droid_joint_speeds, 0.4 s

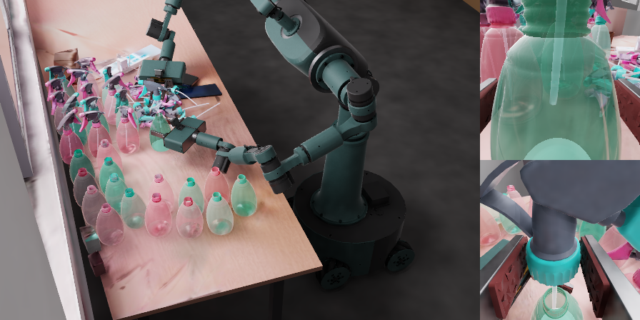R joints 57 72 124 77 -102 -36 29, 789 -60 215, 40 87 -29, 91 -42 -1, 31. L joints -30 82 32 -76 54 42 -145, 791 -49 89, 68 -73 -6, -73 -68 0, 70. Base. Camera 1081 1703 1402, -24 -73 -64, -95 32 0

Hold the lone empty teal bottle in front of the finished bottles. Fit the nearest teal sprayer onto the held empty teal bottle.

[-0.09, 0.02, -0.01, -0.04, 0.05, -0.03, -0.09, 1.00, 0.00, 0.00, 0.00, 0.00, 0.00, 0.00, 0.00, 0.66, 0.000, 0.000, 0.000]
